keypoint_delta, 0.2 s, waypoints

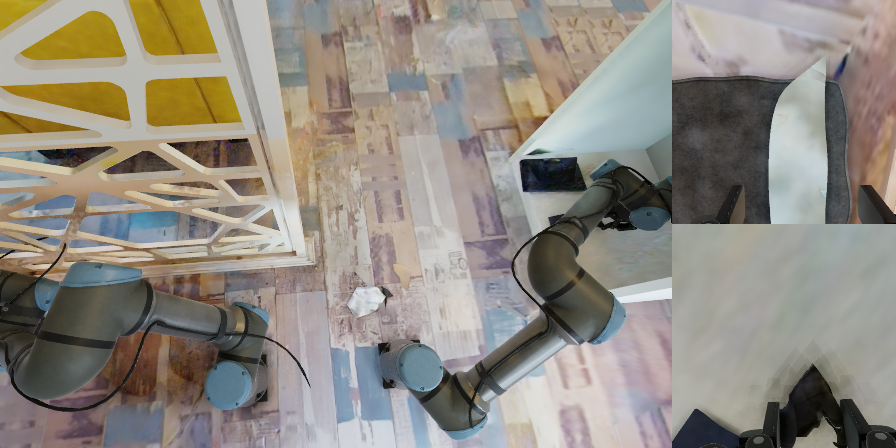R 983 1123 430, 0 100 0, 77 0 -64, 41. L -883 1135 130, -26 96 -10, -35 0 93, 75. Camera 1210, 3 94 35, 100 -4 0

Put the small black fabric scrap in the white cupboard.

R500506500526501478473501522 L500500500498500504502500496
